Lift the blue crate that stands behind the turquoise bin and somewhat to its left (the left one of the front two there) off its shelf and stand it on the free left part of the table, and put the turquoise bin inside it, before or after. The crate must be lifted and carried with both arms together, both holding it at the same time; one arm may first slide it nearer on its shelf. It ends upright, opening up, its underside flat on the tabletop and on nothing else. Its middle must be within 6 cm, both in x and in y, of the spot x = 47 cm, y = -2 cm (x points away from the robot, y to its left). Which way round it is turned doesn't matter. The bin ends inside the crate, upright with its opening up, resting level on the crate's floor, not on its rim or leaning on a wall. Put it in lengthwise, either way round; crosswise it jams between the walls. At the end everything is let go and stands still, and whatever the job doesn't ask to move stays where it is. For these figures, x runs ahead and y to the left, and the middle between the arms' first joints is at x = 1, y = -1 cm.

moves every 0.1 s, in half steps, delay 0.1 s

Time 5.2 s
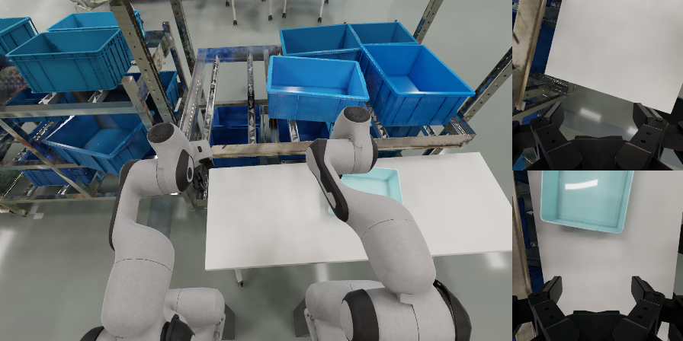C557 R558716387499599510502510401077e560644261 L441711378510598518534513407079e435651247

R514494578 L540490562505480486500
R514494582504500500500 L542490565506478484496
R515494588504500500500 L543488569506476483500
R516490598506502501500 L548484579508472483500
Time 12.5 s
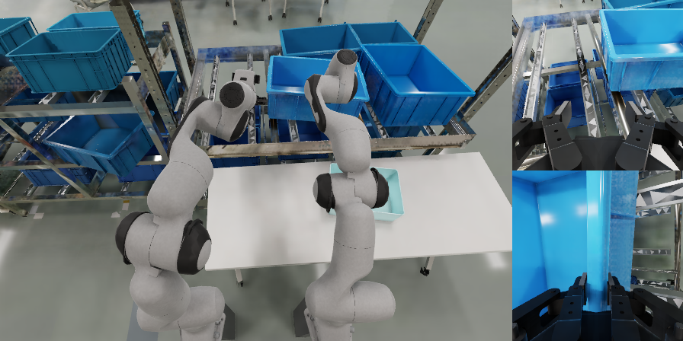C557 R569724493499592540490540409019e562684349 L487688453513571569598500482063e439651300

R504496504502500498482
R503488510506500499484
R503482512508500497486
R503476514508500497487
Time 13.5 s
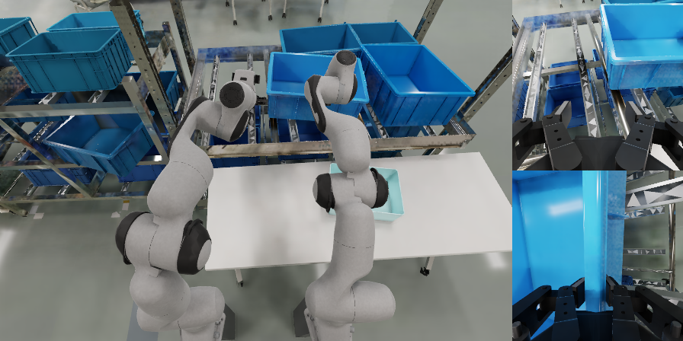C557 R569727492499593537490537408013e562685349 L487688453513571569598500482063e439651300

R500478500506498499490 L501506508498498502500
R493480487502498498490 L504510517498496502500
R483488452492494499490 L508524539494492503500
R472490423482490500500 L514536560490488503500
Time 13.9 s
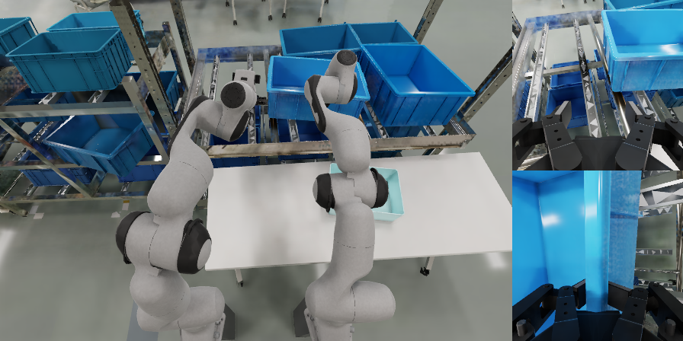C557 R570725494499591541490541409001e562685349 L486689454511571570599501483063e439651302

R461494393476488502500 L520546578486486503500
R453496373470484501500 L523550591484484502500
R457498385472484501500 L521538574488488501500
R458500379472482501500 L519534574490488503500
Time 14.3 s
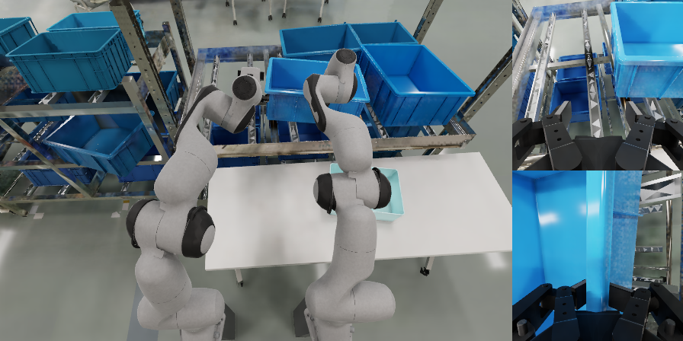C557 R567723487498593536491536407001e562679345 L488695462504575566600503491063e440656312

R460504381472482501500 L515528570490488503500
R463508388474484501500 L512520560492488503500
R465508392476484502500 L512518556492490501500
R466506400478484502500 L511516551492492501500
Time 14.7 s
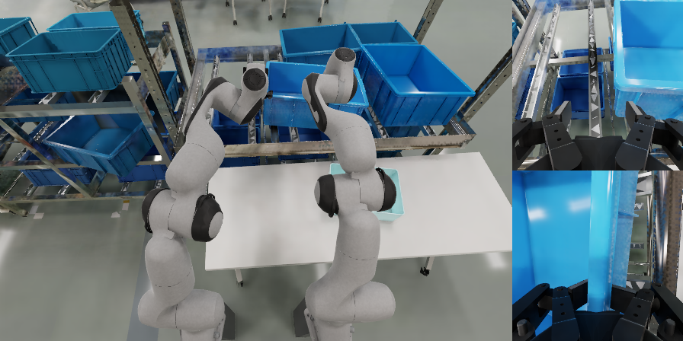C557 R563722478496596528494528404001e561672340 L490700471498578562600505497063e443664323

R467506406480484502500 L507514545494492501500
R469506412480484500500 L506510541494492501500
R472506419482486500500 L505508533496494500500
R474506425484486500500 L503506526496496500500
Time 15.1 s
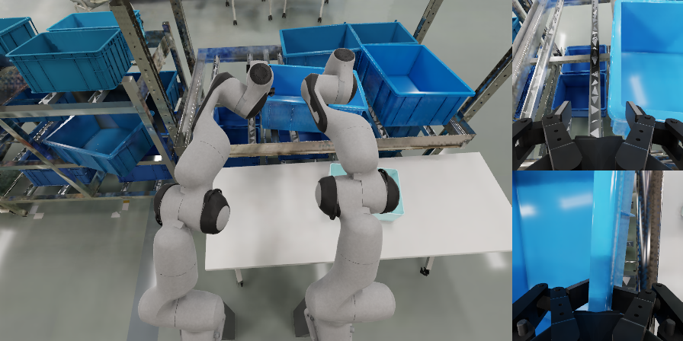C557 R561722472495597523496523403001e560668337 L492703476495580560600506500063e447671330

R475508427484486500499 L502504522
R476508425484486500499 L500504520496496500500
R474508423482486500499 L500504520496496500500
R474508423482486500499 L500504520
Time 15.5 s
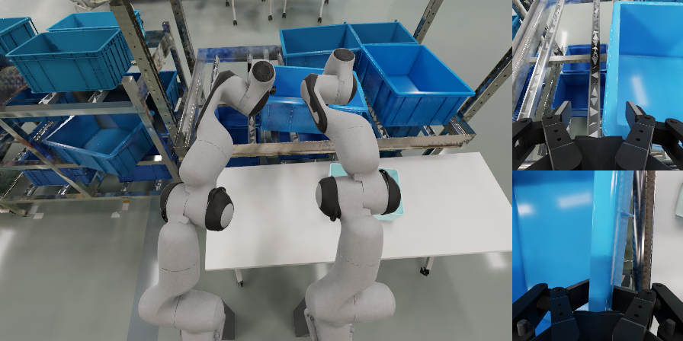C557 R560721469494597522496522402001e560667335 L492704479493581559600507502063e449675334

R475508429484486500499 L500502516
R477510433484486500499 L499502512
R478512437486486501499 L495500508
R480512440486488501499 L494498503
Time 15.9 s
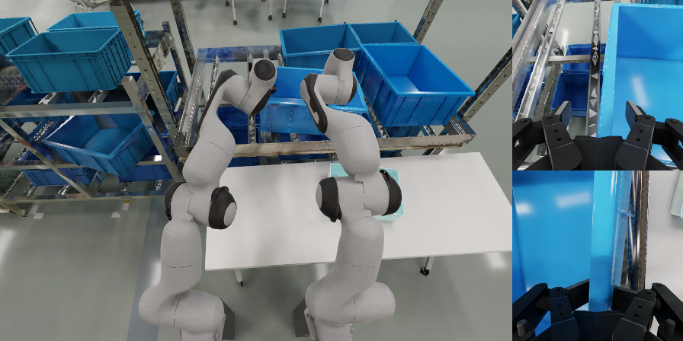C557 R559721468494598520497520402001e560666335 L493705481493581558600506503063e450678336

R480512440486488501499 L494496501
R480512440486488501499 L494498501
R480512440486488501499 L496498502
R480512440486488501499 L496498502
R482514444488488501499 L496498502
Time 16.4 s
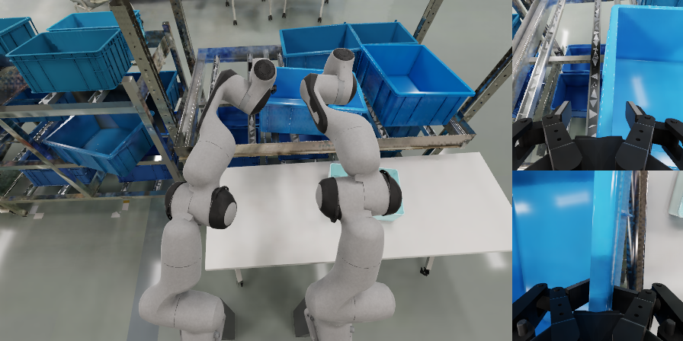C557 R559721467494598519498519402001e560665334 L493705481493581559600506503063e450679336

R487516454490490501499 L496498502
R491522467492494501499 L496500502
R498528480492498501499 L494500501
R499530486494500499499 L496500502
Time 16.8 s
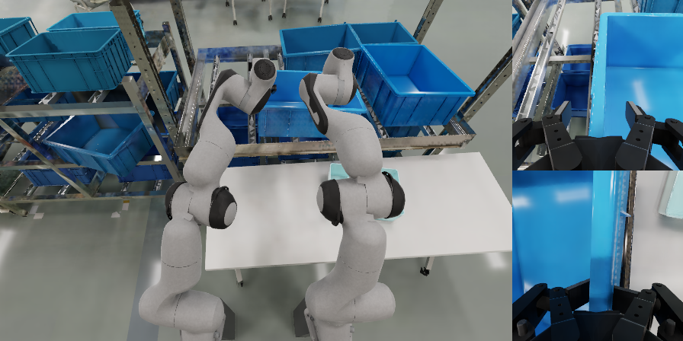C557 R557719462493598517502517401001e560662331 L493705481493581558600506504063e450679336

R501530490494500499499
R501530490494500499499
R501530490
R501530490
R501530490
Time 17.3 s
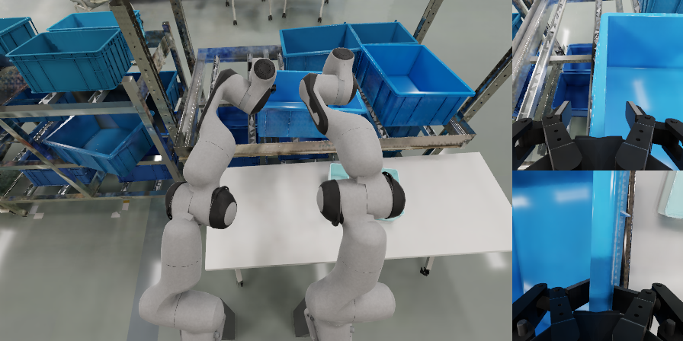C557 R556719461493598516502517401001e560662331 L492705481492581558600506504063e451679337

R501526492
R501522494
R500514496
R500510500
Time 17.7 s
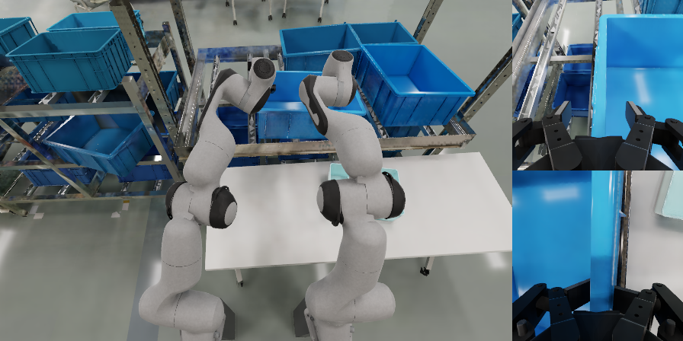C557 R557721460493599515502515401001e560662331 L492705481492581558600507504063e451679337

R500506500
R500506500
R500506502
R500506502
R500506502
R500506502
R500506502
R500504502 L499512506
R500504502 L499522510
R500504502 L500544520
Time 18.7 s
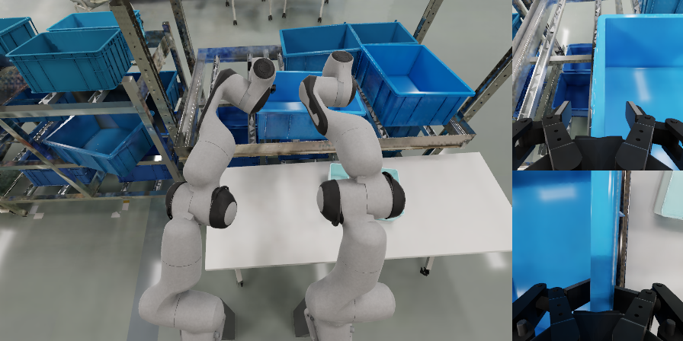C557 R557722460493599514502514401001e560662331 L492705481493581558600507503063e451680337

R500504502 L501558530498502498500
R500504502 L502568538
L503570547500504496500
L506560543502504496500
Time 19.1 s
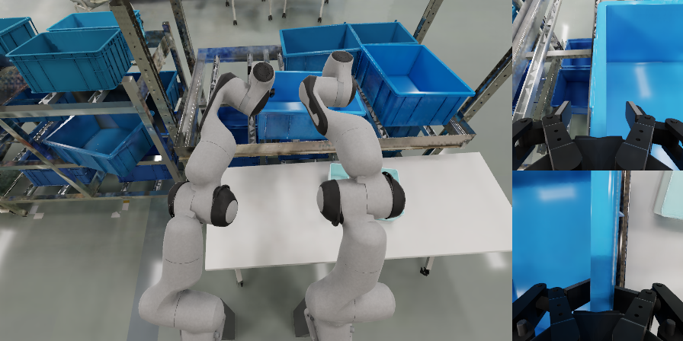C557 R557722460493599514502514401001e560662331 L492714484493583555600507503063e451684340

L506546537503504494500
L507524527504504496460
L506504517504504496460
L507492509504502496460
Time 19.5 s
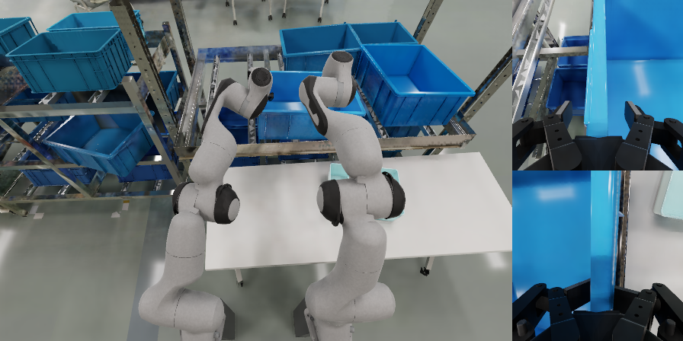C557 R557722460493599514502514401001e560662331 L491723488494583555600506501053e451690343

L508490505504502496460
L508492505504502498469
L506494505502502498481
L499496506504500502492
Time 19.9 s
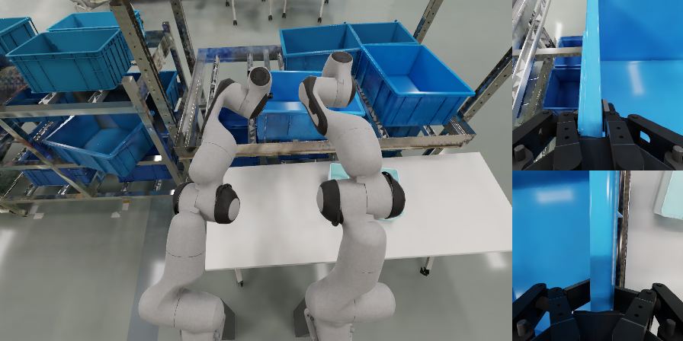C557 R556723460493599514502514401001e560662331 L492722488496584555600504501008e452691344

R502498502 L499492506504500502493
R504498502 L502492504504500502493
R504498502 L502492504
R504498502 L502492504
R504498502 L502492504
R504498502 L502492504
R502490502 L502486504506500503493
R500480500502500500499 L500478504506500503493
R495460491506500501499 L494460495510500501493
R490442483508500499499 L491442489512500501493
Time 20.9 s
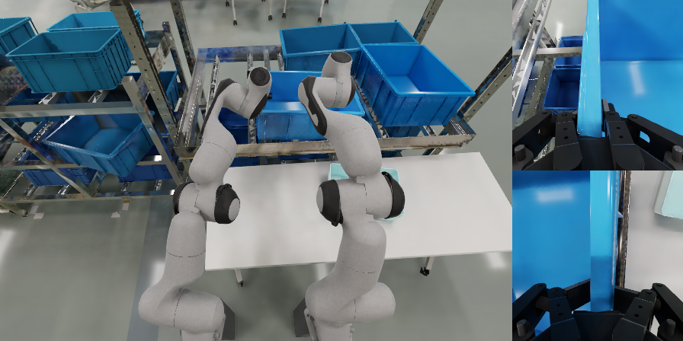C557 R556723460493599514502514401001e559662330 L492722488496584555600504501007e451690344

R480428460512500499499 L479428468516502500493
R470418439514502497499 L471420447518502500493
R471428435512502497499 L472434443516502498493
R466440416512500497499 L468450422514500497493
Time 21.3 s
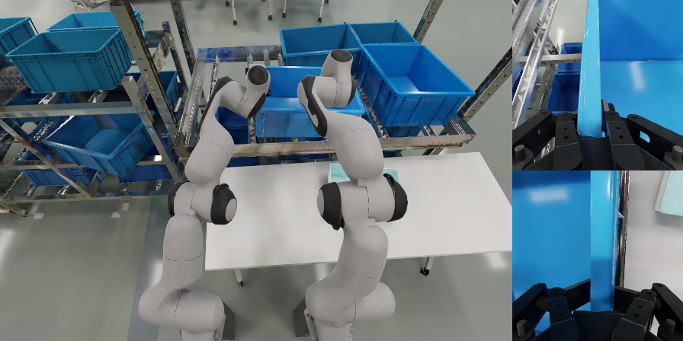C557 R554717458493598518502518402001e559659326 L490715487496581559600504500007e449683340

R464452404511500495499 L465464410514500497493
R462460396511500495499 L464474402515500495493
R459464387511502495499 L461480393515500495493
R456464383511502495499 L457480387513500495493
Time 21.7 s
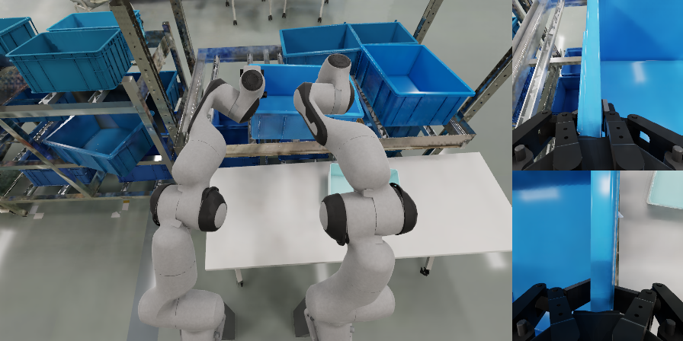C557 R549713448493597522501522403001e558651314 L485709478497578562600505500007e444669329

R454464381511500493499 L456480385513500495493
R452464380511500493499 L454482385513500495493
R452468380511500495499 L452486384513500493493
R450470382509502495499 L452488384513500495493
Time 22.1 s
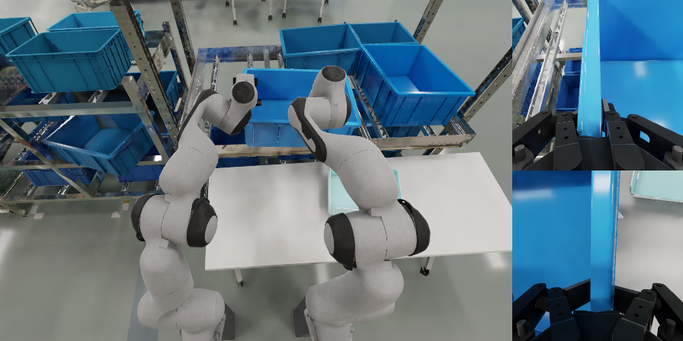C557 R543711435494597525501525403001e557646299 L480707465498576564600504499007e440658315

R461472408509500495499 L463492410511500495493
R461474410507502495499 L463494414510500497493
R459476409506502497499 L461494414508502497493
R452476401506502497499 L457496407508502497493
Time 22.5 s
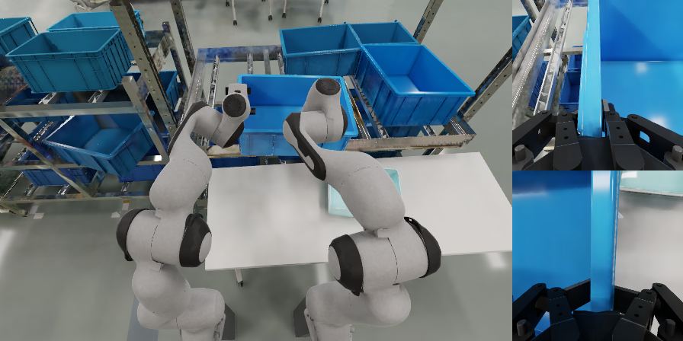C557 R537711423495596526501526404001e557643287 L474707453498575566600503499007e438652302

R460474418506502497499 L464494424508502497493
R458474415509502495499 L460492418510502497493
R457472411509502495499 L459492413510502497493
R452474403509502495499 L455492405510502497493
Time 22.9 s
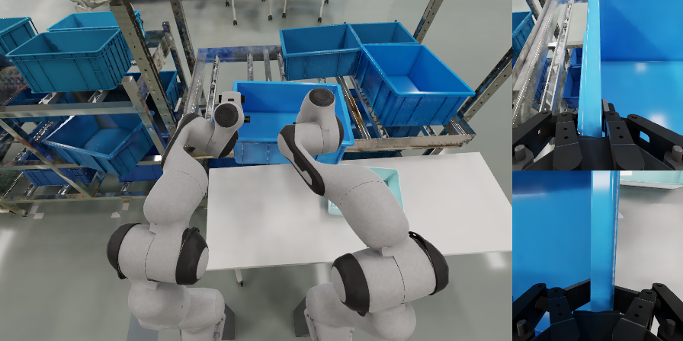C557 R532711413495596526500526403001e558643278 L469707444499576565600503498007e438649292

R460474420508500497499 L462492420510500497493
R458474415508500497499 L462490416510500497493
R457474411508502497499 L461492414510502497493
R452476403508502497499 L457494407510502497493
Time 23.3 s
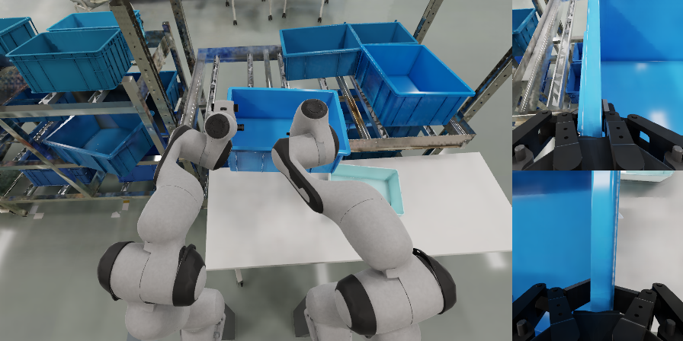C557 R526711402496596527499527404001e558643269 L463707434499576565600503498007e437647281

R460476418508502497499 L466494420510502497493
R461476414508502497499 L464492416510500497493
R459476409508502499499 L463492412513502495493
R454476401506502499499 L459494405513502495493
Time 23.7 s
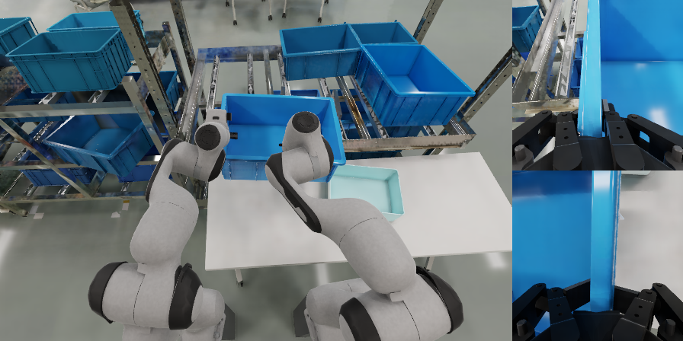C557 R521712392497596528499528404001e559645260 L458707424499575566600504497007e437646270

R462476418 L468494420513502495493
R461476414 L465494414510502497493
R457476409 L463494412510502497493
R452478401506502503499 L459494405510502497493
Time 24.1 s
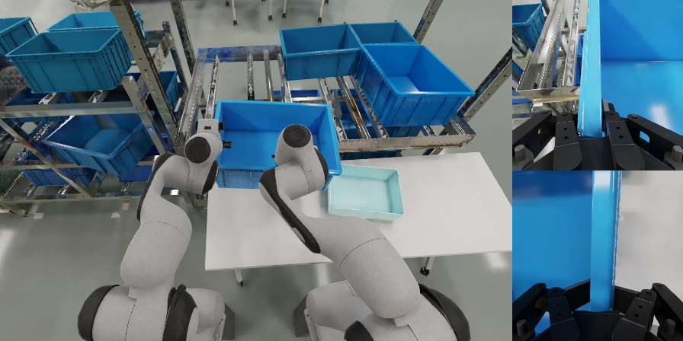C557 R515712382498596529499528404001e560647252 L452707414500575566600503496007e435648260

R460478418506502503499 L468494418510502497493
R461484414506502501499 L467500414510502497493
R459488409 L465506410511502495493
R457492409 L465512410511502495493
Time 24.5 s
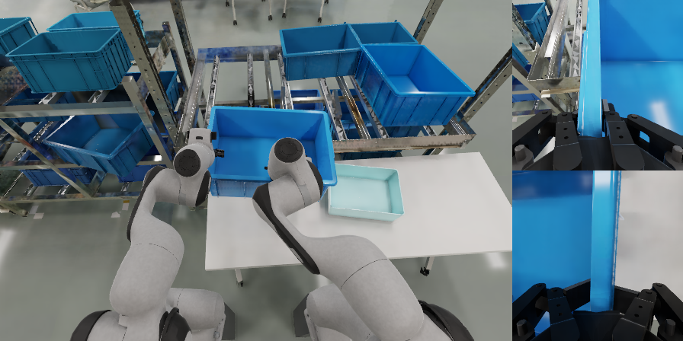C557 R509712372498596529498529404001e562650245 L447707405500574567600504495007e433650249

R459512411 L465532412510500497493
R462532418 L468550418510500497493
R473532433 L479548433510500497493
R479546452506502503499 L487562452510502497493
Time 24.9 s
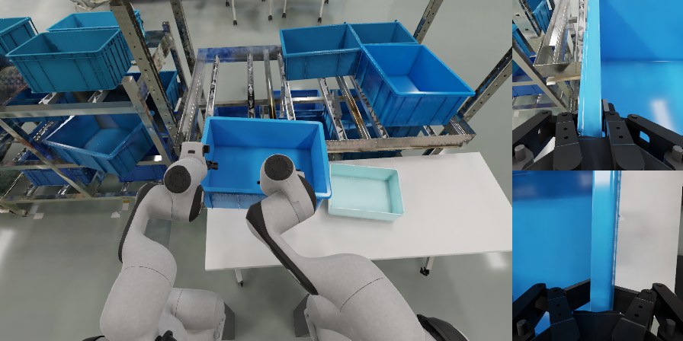C557 R504717362499596528498528404001e563653239 L441713395501575566600503495007e431654240

R483556468508502503499 L491570469512500497493
R484566478508502503499 L492580477512500497493
R486574484508500505499 L492588483512500497493
R485580488508500505499 L493592487512500497493
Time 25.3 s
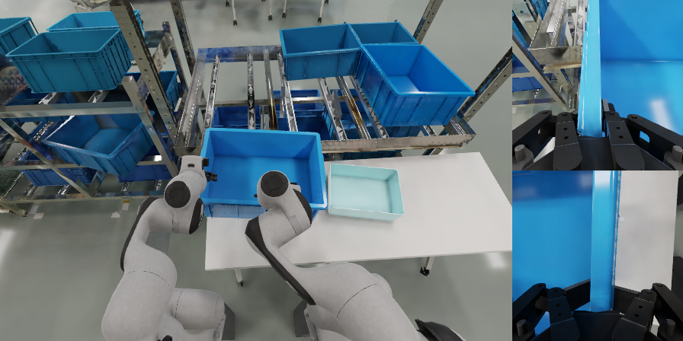C557 R503728357499596529498529404001e564654237 L440724390502575566600502495007e431654238

R485582492506500505499 L493594491510500499493
R484554496506500505499 L490568495510500499493
R482556500503500506499 L486568497510498501493
R480558502503500506499 L484568496510498501493
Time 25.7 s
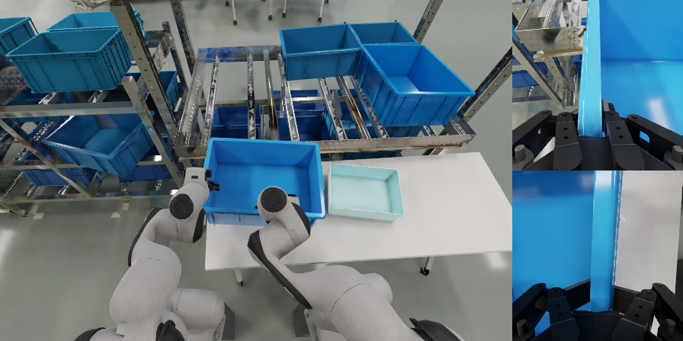C557 R503741355500595530498530405001e563653237 L441738389503574567600501494007e431652245

R478564502503502506499 L482572496510498501493
R478552502 L483564494508498501493
R480544502 L482558496508498501493
R479534504 L482546498510498501493
